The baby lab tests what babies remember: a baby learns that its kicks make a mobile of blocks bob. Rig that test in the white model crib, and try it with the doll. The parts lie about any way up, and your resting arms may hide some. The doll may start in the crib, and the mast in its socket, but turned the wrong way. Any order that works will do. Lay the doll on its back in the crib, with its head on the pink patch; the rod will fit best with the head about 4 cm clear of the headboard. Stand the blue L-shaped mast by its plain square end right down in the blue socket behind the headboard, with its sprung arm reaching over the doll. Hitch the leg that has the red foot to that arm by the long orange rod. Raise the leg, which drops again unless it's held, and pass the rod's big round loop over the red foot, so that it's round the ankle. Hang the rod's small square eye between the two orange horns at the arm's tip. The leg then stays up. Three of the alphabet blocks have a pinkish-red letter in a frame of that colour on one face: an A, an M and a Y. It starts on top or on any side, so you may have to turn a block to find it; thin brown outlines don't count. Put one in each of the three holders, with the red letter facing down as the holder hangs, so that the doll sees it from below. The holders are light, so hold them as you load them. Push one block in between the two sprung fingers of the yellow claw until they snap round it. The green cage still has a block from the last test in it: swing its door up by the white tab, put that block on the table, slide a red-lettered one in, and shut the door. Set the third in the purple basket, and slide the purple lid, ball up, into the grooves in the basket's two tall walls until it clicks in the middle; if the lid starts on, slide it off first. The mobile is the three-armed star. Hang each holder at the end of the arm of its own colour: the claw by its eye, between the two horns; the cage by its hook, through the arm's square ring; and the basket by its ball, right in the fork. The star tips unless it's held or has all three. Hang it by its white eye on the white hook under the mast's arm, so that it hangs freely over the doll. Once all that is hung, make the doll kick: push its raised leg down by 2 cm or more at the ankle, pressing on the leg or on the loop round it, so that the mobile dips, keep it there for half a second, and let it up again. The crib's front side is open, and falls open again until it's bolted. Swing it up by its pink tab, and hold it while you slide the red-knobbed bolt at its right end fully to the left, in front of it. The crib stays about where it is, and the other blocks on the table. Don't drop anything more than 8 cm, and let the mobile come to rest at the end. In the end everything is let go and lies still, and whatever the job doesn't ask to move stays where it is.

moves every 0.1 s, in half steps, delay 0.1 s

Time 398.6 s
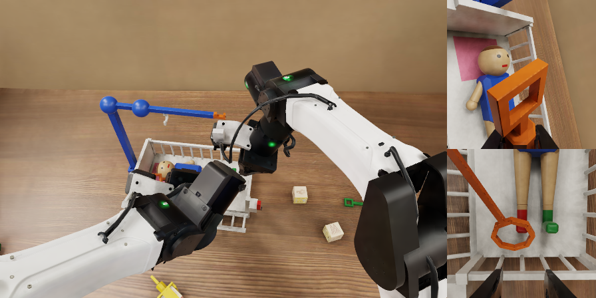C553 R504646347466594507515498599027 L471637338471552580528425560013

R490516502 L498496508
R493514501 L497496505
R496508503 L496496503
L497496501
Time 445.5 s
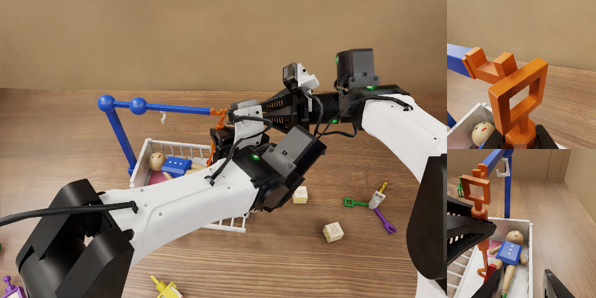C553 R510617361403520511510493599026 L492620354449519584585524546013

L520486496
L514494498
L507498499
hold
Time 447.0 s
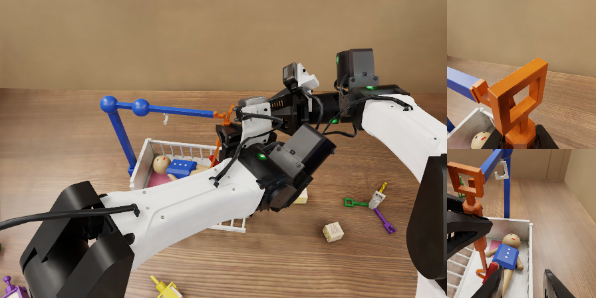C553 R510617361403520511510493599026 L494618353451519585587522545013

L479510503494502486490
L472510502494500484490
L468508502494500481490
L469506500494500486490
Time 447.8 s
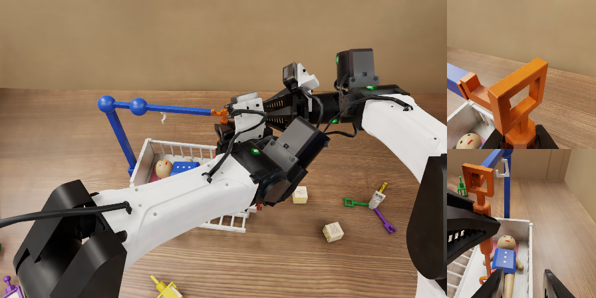C553 R510617361403520511510493599026 L493618355453524585588514545013

L477508493495500497490
L482506496
L487506498
L492506498
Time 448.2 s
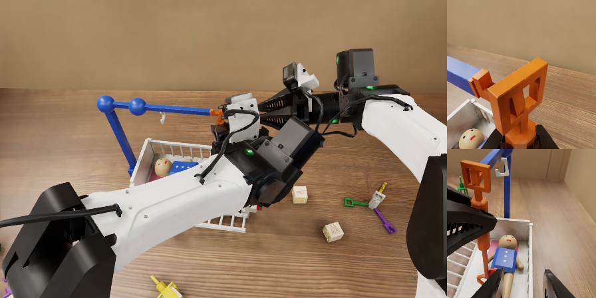C553 R510617361403520511510493599026 L491618354454526585589513544013

L496506500
L497504501
hold
hold
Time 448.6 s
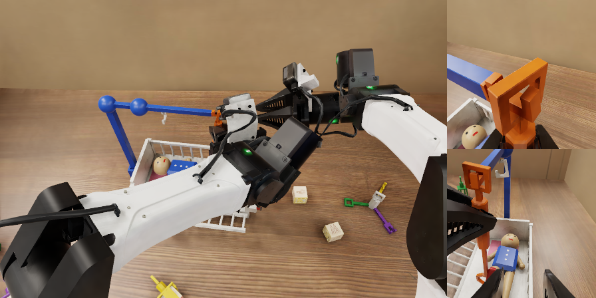C553 R510617361403520511510493599026 L491619354454526585589514544013

hold
L498506499
L496512498
L498514499498500499490
L504510502499500493490
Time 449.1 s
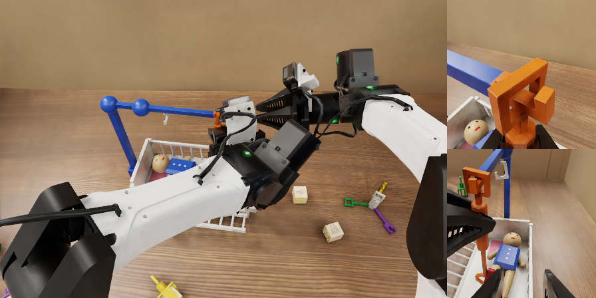C553 R510617361403520511510493599026 L490621354453527584588515544013

L505512503499500488490
L508516502498502486490
L510516503497502488490
L510514503498502490490
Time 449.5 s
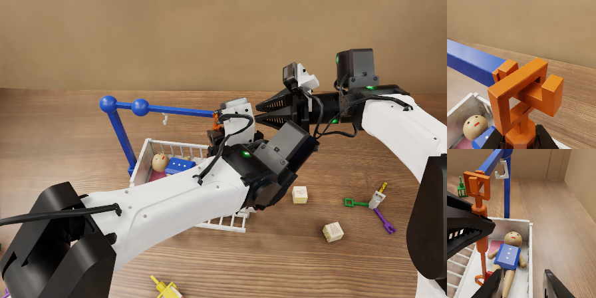C553 R510617361403520511510493599026 L490621354453528584588512545013

L510514503498502490490
L510514503497502492490
L508514502496502494490
L510514503496504494490
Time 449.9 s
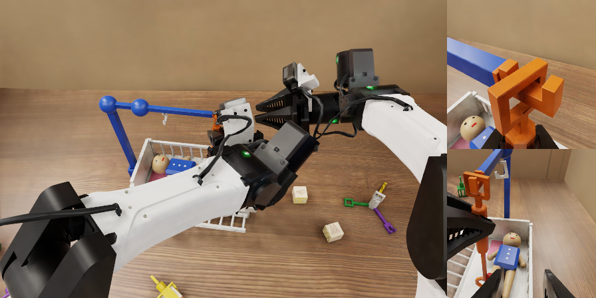C553 R510617361403520511510493599026 L490622354454529584589510545013

L509510504498502495490
L505510503
L505508503
L504506502
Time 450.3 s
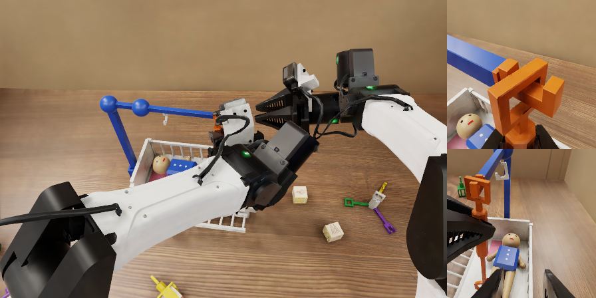C553 R510617361403520511510493599026 L491623354455530584589509544013

L504504502
L502504501
L502504501
L502504501
L502504501
hold
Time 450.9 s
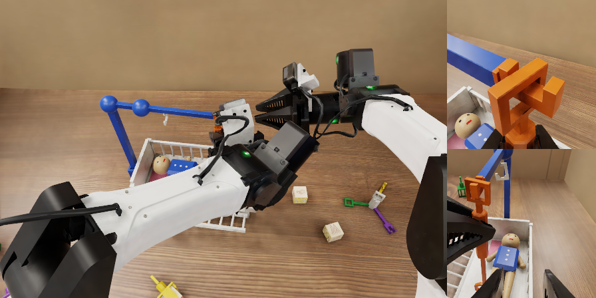C553 R510617361403520511510493599026 L491623354455531584589508544013

hold
hold
hold
hold
L502498501499500502523
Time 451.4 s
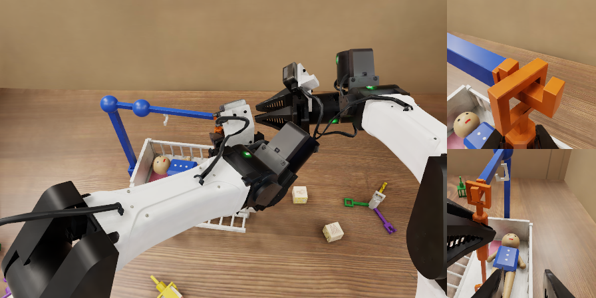C553 R510617361403520511510493599026 L491623354455531584589508544013

L499498502499500502523
L502496501500500500516
L500486500
L500484500
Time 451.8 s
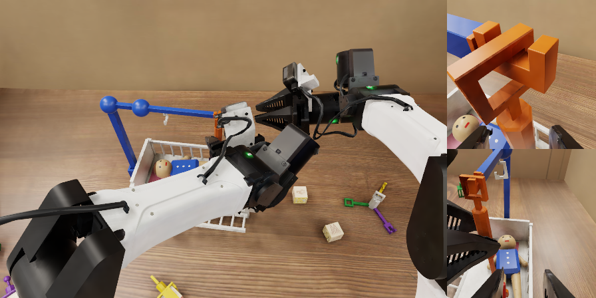C553 R510617361403520511510493599026 L491625354455532583589511544035

L499484502
L498486499
L498488499
L506482492504502497500
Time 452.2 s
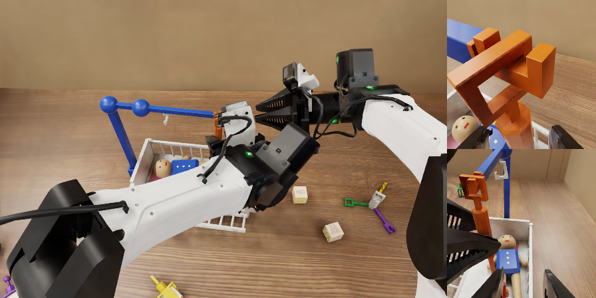C553 R510617361403520511510493599026 L491625354455532583589511544035

L516476486505502498500
L518476477
L519476474506500496500
L516482477507500495500
L513482482508498493500
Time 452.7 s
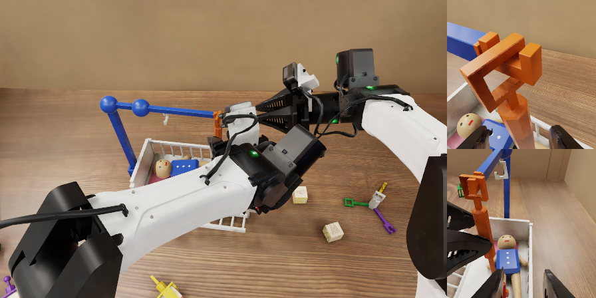C553 R510617361403520511510493599026 L493623351456532584590512543035

L510484480507498495500
L511484481507498495500
L511488481506498496500
L510490480506498496500
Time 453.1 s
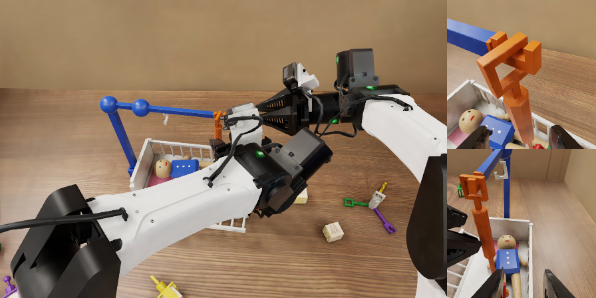C553 R510617361403520511510493599026 L494622349455533583589512543035

L510494480506498496500
L509496486506500496500
L509496491508500497500
L507496495507500499500
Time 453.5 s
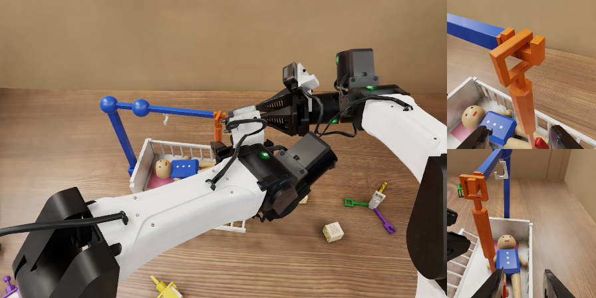C553 R510617361403520511510493599026 L494621347455533583589511543035

L505496494
L505498494
L505498494
L503500495
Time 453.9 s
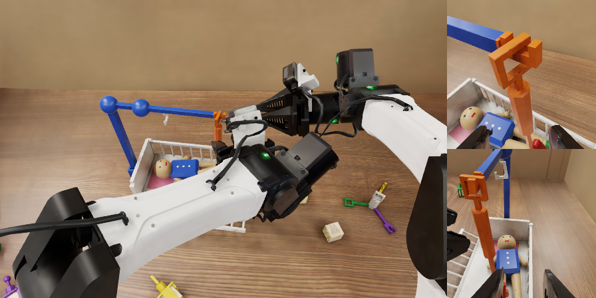C553 R510617361403520511510493599026 L495620347456531584590510543035

L500502496
L497504496
L497506496
L497506496
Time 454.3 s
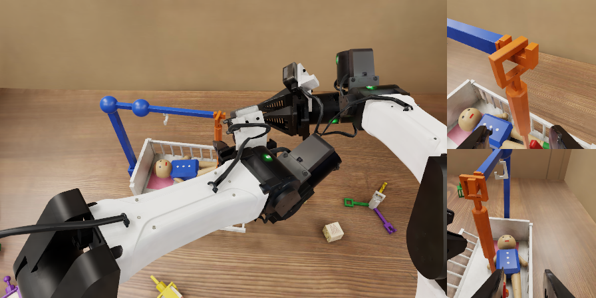C553 R510617361403520511510493599026 L495620347456530584589509544035

L498506499
L498504499
hold
hold
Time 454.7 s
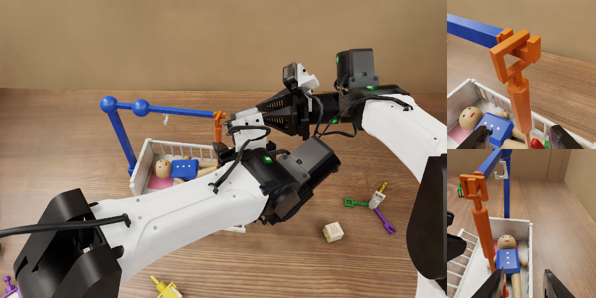C553 R510617361403520511510493599026 L495621347455530584589510544035

hold
hold
R508514484496506500519
R514526467489510499519
R525536454482522500510
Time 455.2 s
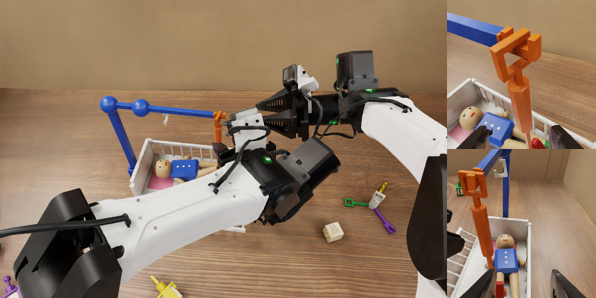C553 R510622359403520512511495599044 L495621347455530584589510544035

R535522459487532498500
R544512468487544498500
R547512476485550499500
R551520482482554500500
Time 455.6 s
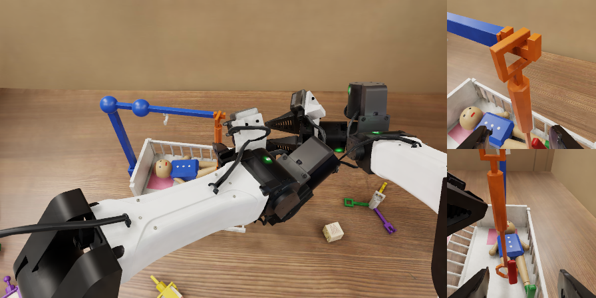C553 R515626353406520528527493596045 L495621347455530584589510544035

R553524488481556502500
R556526489484558501500
R558526490486560502500
R558526490488560501500
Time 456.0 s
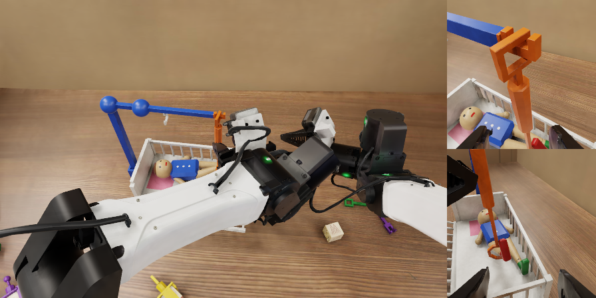C553 R522631349416522550551498586045 L495621347455530584589510544035

R555526491490558502500
R558526490493560501500
R560526491493560501500
R564524491493562501500
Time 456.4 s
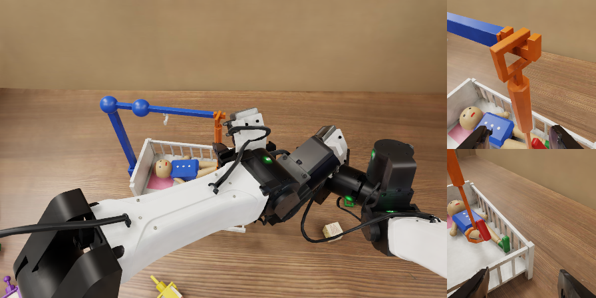C553 R529637346433525570572501569045 L495621347455530584589510544035

R564524491496560500500
R562524488496560500500
R562526486496560500500
R562524486496560500500
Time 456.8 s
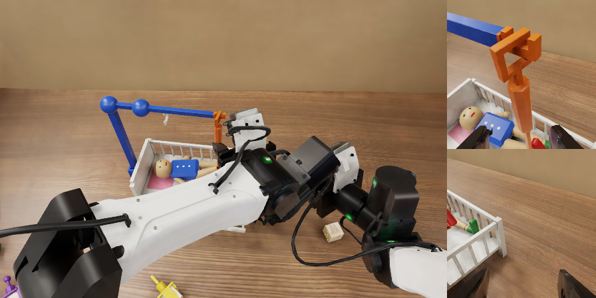C553 R537642344454529584588503548045 L495621347455530584589510544035

R565524485498562499500
R568522484498562499500
R570524483498562499500
R571520481500562500500
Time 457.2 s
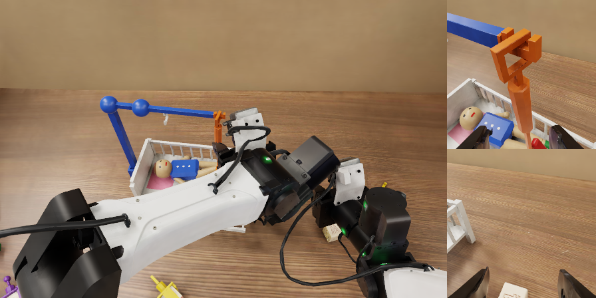C553 R545648341478532592597502523045 L495621347455530584589509544035

R571520481500562500500
R570526479498560499500
R569528478496558500500
R565528476496556500500
